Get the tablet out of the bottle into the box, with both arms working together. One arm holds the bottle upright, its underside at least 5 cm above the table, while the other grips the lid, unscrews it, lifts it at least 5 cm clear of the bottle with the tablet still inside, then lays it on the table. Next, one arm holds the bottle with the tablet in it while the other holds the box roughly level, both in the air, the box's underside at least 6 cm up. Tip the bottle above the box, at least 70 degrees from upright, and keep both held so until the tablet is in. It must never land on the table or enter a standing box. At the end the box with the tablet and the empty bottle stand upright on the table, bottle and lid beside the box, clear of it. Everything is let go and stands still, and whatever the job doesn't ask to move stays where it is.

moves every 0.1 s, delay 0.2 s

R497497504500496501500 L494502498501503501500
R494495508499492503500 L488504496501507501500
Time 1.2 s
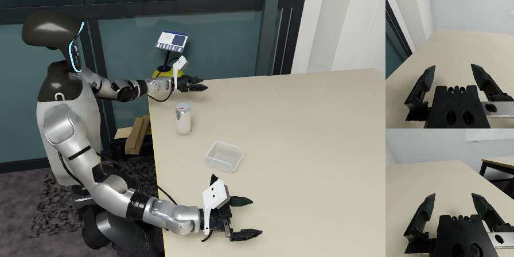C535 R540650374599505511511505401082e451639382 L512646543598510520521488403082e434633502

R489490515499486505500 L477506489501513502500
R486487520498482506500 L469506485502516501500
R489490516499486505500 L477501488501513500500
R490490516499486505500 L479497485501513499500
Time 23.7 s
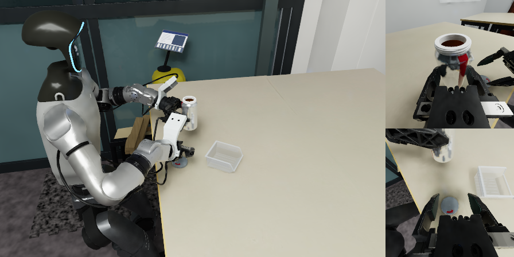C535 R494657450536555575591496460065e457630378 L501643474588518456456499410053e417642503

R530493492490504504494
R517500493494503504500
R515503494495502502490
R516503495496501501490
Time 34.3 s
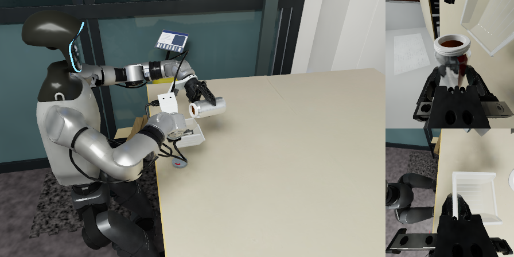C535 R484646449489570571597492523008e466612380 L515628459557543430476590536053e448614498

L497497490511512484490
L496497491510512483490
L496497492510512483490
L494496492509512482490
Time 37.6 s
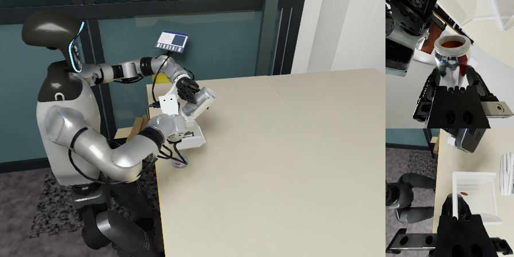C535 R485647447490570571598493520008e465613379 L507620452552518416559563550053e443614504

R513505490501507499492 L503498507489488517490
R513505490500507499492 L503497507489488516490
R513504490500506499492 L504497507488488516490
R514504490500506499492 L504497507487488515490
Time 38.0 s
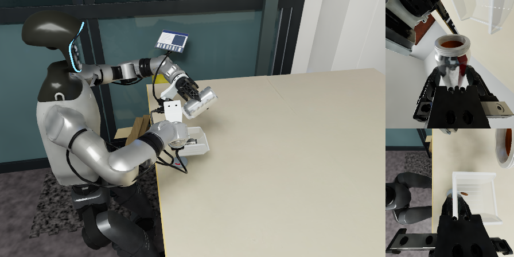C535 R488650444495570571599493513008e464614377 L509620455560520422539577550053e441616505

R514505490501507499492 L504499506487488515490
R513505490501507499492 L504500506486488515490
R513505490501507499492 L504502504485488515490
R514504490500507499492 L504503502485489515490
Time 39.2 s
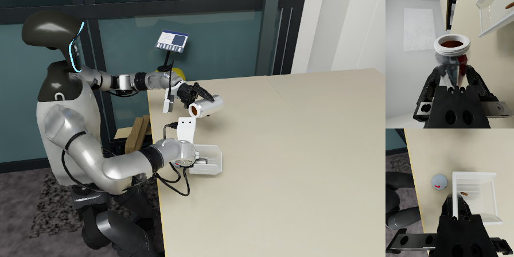C535 R500657433511570570599493491008e460616374 L516628460579522442475597502053e438628503

R510508492500505499492 L504512495481493512490
R509509494500504499492 L504512495481493512490
R507510496501503499492 L504512494481493511490
R506510497 L504512495481493511490
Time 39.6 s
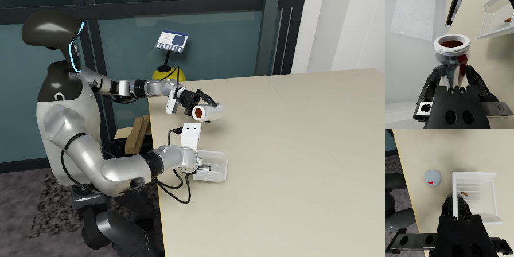C535 R503660430516570569599493485008e460617374 L517632460581521445463591481053e437632500

R504510498500502499492 L504513495481493511490
R503510499 L504513495481493511490
R501510499 L504513495481493511490
R501510500 L504513495481493510490
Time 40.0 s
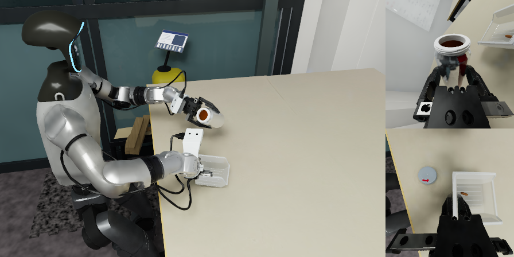C535 R504663429518570569598492483008e460619374 L519637459584520449455578457053e437636496

R501508500 L504513495480493510490
R501507500 L503513494480494510490
R500504500 L503512493480494509490
R500503500 L503512493481494509490
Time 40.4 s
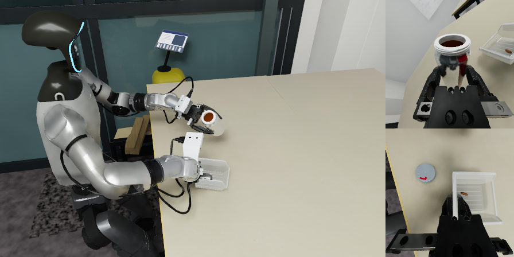C535 R505666429518570569598492482008e459621375 L521643459587520454452559435053e437640491

L503513492480494509490
L503514492480495508490
L502517492480495508490
L501516491482497507490
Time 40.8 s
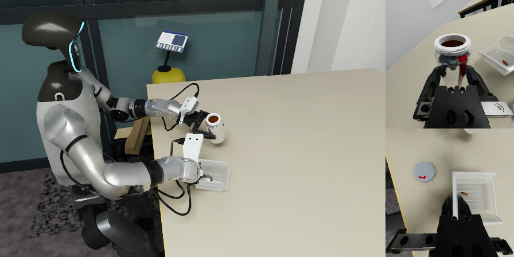C535 R505667429519570569598492482008e459621375 L523648459589519458454535418053e437643487

L500511492487498504490
L499508491490500502490
L499506491492501501490
L499505490493502501490
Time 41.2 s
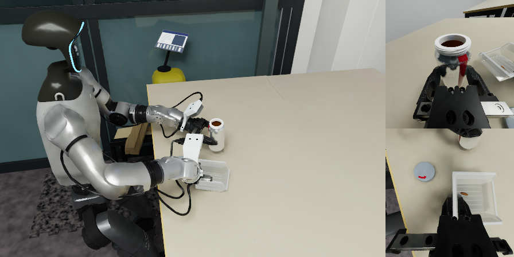C535 R505667429519570569598492482008e459621375 L524655460590520462459513410053e437645482

L498504489494502501490
L498503489494502500490
L498503489494502500490
L498504489495502500490
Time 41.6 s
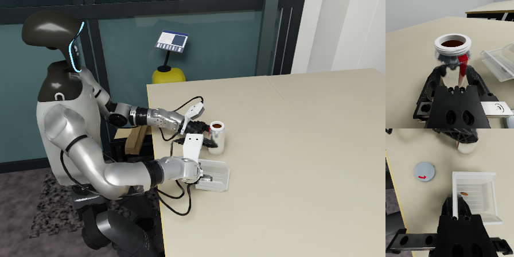C535 R505667429519570569598492482008e459621375 L524659460591520463461505408053e437645481

L498501489497503500490
L497501488499504500490
L497501488500504500490
L497500488500504500490
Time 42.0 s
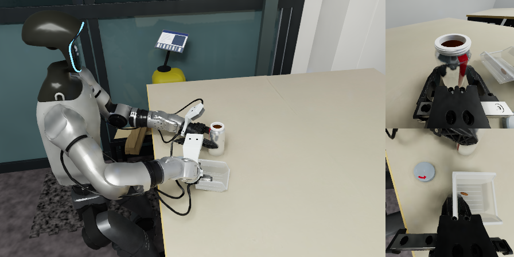C535 R505667429519570569598492482008e459621375 L524659461591518463462500407053e437645480

L497500488500504500490
L497501488500504500490
L497501489500503500490
L498500492
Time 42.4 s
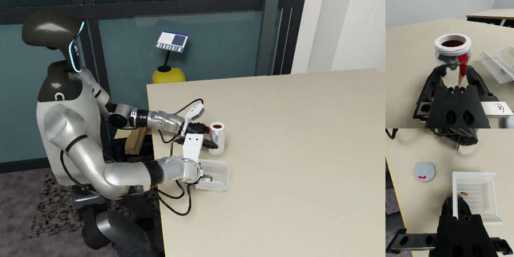C535 R505667429519570569598492482008e459621375 L524659460591518462462500408053e437645480

L499500496
hold
hold
hold
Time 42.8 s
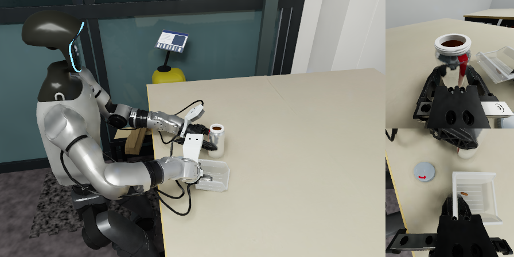C535 R505667429519570569598492482008e459621375 L524659458590518460459500409053e437645480

R500500500500500501526 L500500500500500500530
R500499500500500500526 L500500500500500500530
R500499500500500500520 L500500500500500500524
L501497501500500499506
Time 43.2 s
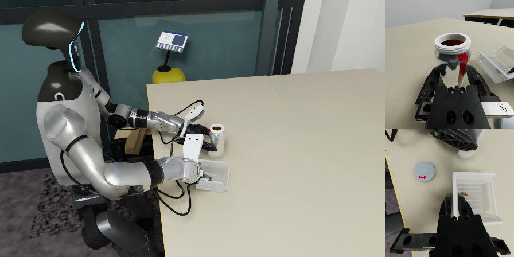C535 R505668429519570569598492482030e459621375 L523660458590519460459500409075e437645480

L501496501
L501497501
L501497500
R499485496 L494490504
R498471491 L487484507
R497475495 L489486505
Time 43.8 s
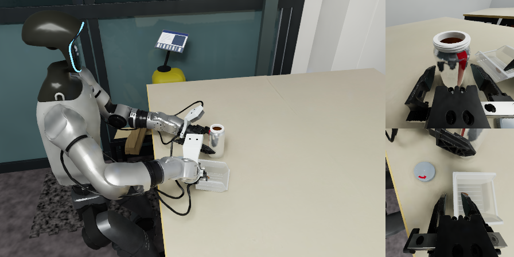C535 R505667428519571568598491482034e459620374 L523659457590518460459499409080e435646481

R493468490504499501517 L480476509
R491458479505500501517 L468468516
R491453471506500499528 L465464518
R488459477508499500520 L471466511
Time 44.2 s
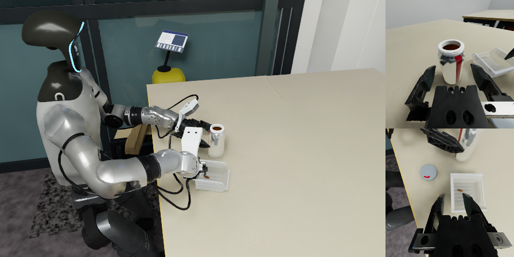C535 R504654421521570569598490481049e456614369 L516652461590519460459500409080e430648484

R492476488507499500511 L484482507
R497487498505499500500 L493493505
R499496503503499500500 L499500504
L499502504
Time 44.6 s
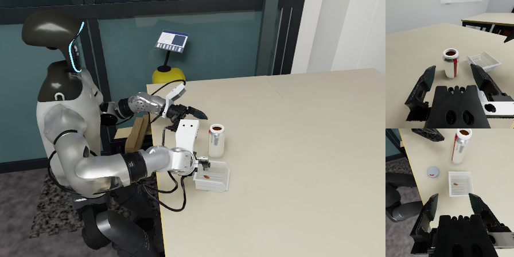C535 R502644415521566573598491481069e452608364 L509643463589517458458500409080e425649488

L500502504
L500502504
L500503504
L500503503
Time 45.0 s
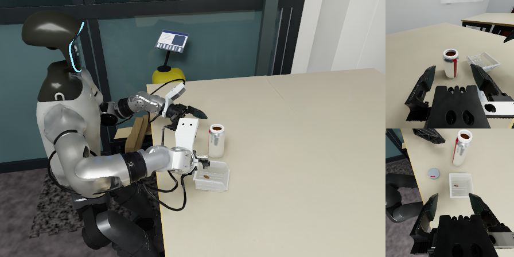C535 R502644415520565573598491481069e452608364 L508643463589517459458499409080e425649488

L500502502
hold
hold
hold
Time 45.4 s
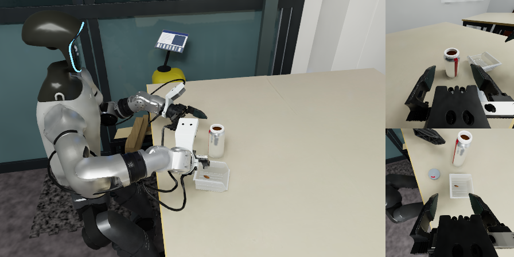C535 R502644416520565574598491481069e452608364 L508644464590518459459499409080e425649488

hold
hold
hold
hold
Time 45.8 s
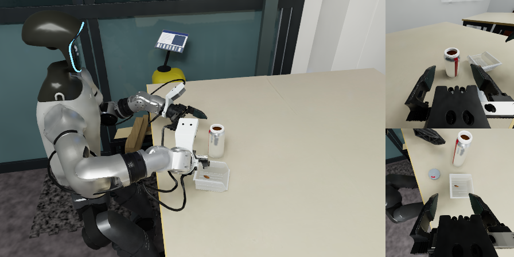C535 R502644416520565574598491481069e452608364 L508644464590518459459499409080e425649489

hold
hold
hold
hold
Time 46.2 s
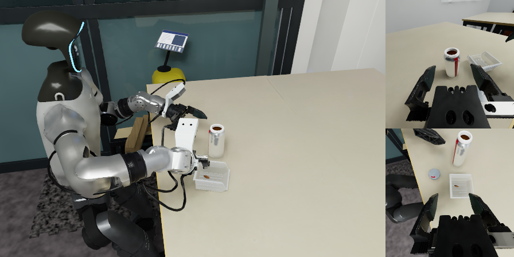C535 R501644416520565574598491481069e452608364 L508644464590518459459499409080e425649489

hold
hold
hold
hold
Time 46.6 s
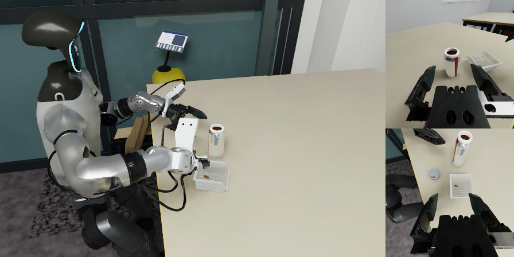C535 R501644416520565574598491481069e452608364 L508644464590518459459499409080e425649489

done
